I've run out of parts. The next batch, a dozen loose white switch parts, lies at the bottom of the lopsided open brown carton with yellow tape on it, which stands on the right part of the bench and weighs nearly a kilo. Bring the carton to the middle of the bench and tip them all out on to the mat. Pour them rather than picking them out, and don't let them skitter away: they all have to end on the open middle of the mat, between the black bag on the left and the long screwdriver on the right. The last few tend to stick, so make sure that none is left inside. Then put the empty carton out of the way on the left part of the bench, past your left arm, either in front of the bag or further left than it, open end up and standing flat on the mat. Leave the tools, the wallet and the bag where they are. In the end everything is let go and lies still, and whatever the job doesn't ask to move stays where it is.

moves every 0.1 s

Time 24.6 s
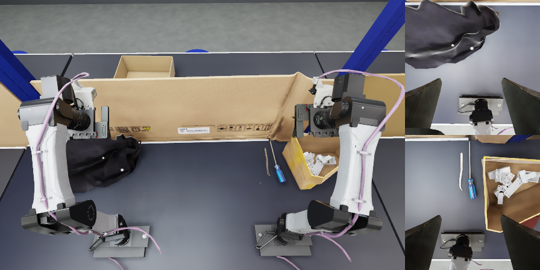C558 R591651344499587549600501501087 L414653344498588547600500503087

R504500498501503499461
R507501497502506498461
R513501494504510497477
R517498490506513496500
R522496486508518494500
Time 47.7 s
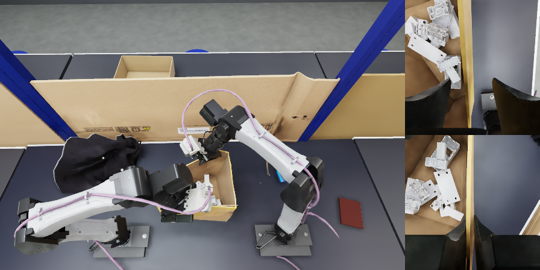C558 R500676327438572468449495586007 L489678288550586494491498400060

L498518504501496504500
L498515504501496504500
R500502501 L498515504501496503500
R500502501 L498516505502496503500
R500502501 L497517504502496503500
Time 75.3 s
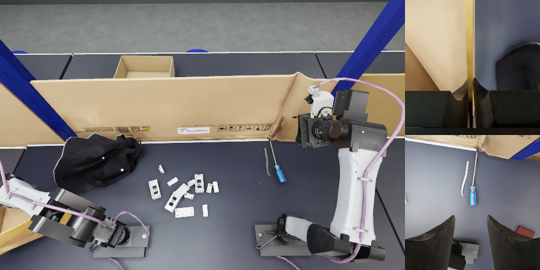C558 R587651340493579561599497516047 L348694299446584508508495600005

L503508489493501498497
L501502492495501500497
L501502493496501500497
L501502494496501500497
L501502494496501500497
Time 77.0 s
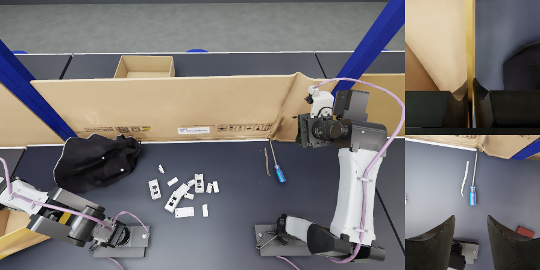C558 R587651340493579561599497516047 L348699297446584506509499600005

L502511496
L502511496
L502511496
L502511496
L501512496
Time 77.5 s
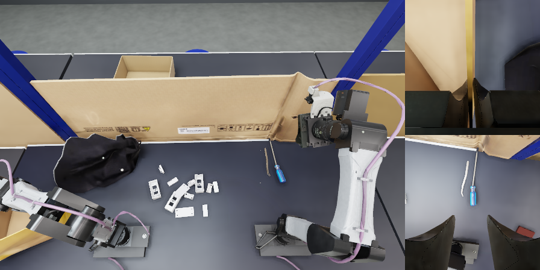C558 R587651340493579561599497516047 L348702297446584506509498600005

L501512496497500498497
L502514496497500498497
L502517496497500498497
L502519496497500498497
L503521496497500498496
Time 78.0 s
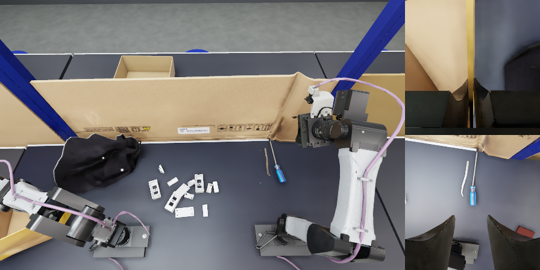C558 R587651340493579561599497516047 L347702298445583506509498600005

L500500500500500500496
L500500500
hold
hold
L499500500500500500540
L499500500500500500540
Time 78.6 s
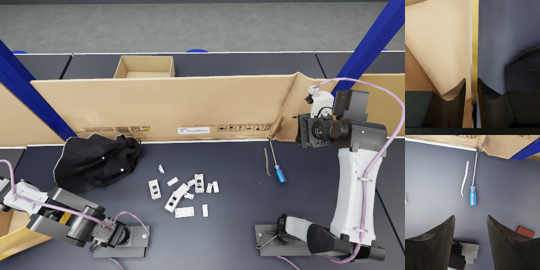C558 R587651340493579561599497516047 L346701297442581505508499600029

L503502500500500498540
L508507502501501496527
L508508504502501495520
L509508505503502494508
L510509506503502494500
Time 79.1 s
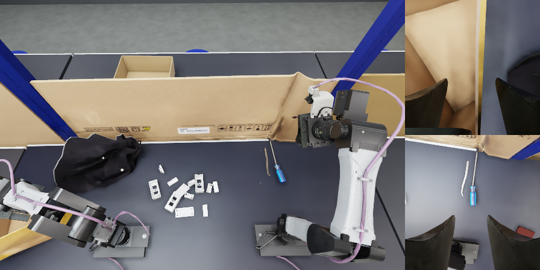C558 R587651340493579561599497516047 L345700296440580503507502600069

L510509506503502494500
L510509506503502494500
L510509506503502494500
L510509506504502494500
L509503506504502494500
L508495506503502495500
L506483506503501496500
L503474506504501498500
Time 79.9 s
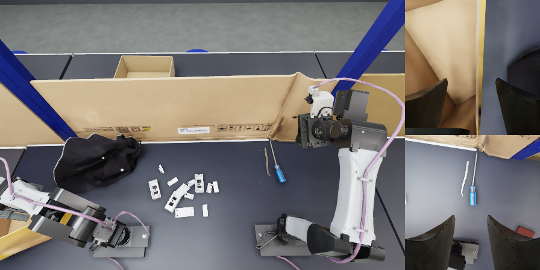C558 R587651340493579561599497516047 L346697296443582502508502600070

L502466506504501499500
L502461506504501499500
L502457507504501501500
L501456507504501504500
L502461506504501505500
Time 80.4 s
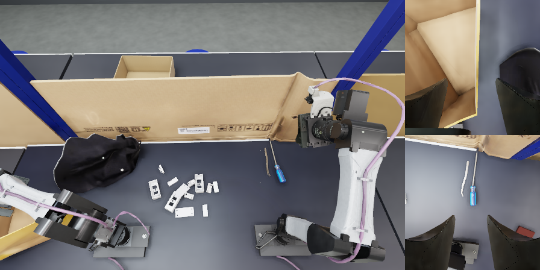C558 R587651340493579561599497516047 L345678296439579504507501600070

L503465505504501506500
L504474505503501505500
L504481505502501504500
L504491505
L504499504
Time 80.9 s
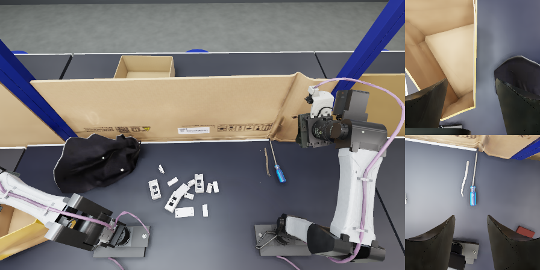C558 R587651340493579561599497516047 L345667296432573506507499600070

L505504504
L505505504501501497500
L505505504501501497500
L505505504501501497500
L505505504501501497500
L505505504501501497500
L504504505
L503504505
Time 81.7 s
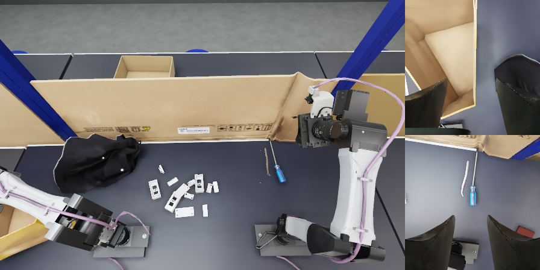C558 R587651340493579561599497516047 L346667296432573506508499600070

L502503504
L501503503
L501503503
L501503503
L501503503
L501503503
L501503502
L501503502
L501503501
L501503501
L501503501
L501503501
L501503501
L501503501
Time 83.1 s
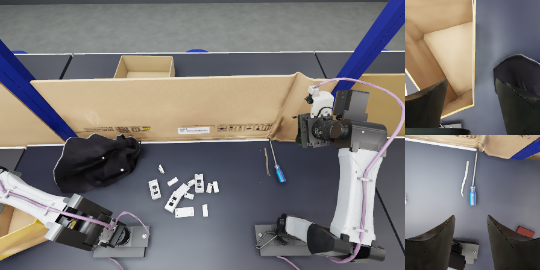C558 R587651340493579561599497516047 L346668297432574506507499600070

L500503501
L500502501
L500502500
L500502500
L500502500
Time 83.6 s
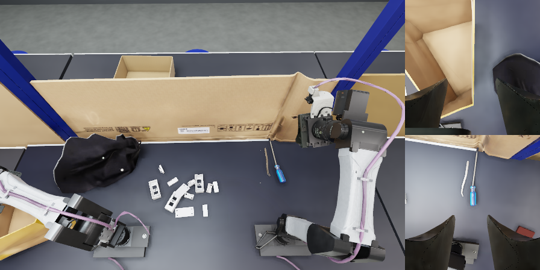C558 R587651340493579561599497516047 L346668297433574507508498600070

L500502500
L500502500
L500502500
L500502500
L500502500
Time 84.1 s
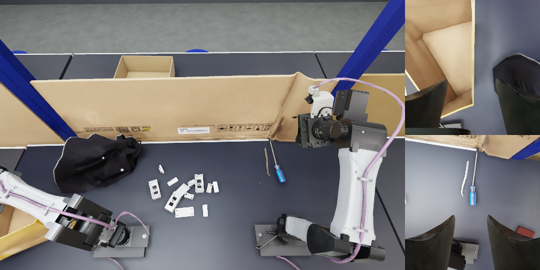C558 R587651340493579561599497516047 L346668297433574507508498600070

L500502500
L500502500
L500502500
hold
hold
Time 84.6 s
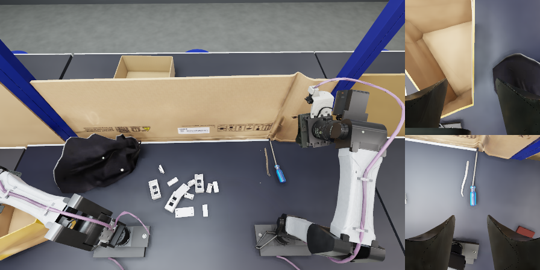C558 R587651340493579561599497516047 L346668297433574507508498600070

done
